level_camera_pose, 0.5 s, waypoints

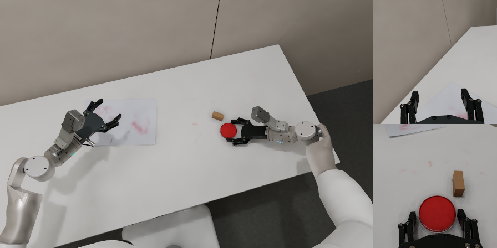R 180 811 333, -83 50 26, 29 0 96, 72. L -249 658 345, 57 17 81, 78 21 -59, 72. Camera 827, 0 91 41, 100 0 0
R545703333417550526529500596072 L438665336557517581578521441072

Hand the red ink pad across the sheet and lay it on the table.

R545703333417550526529500596053 L438664336
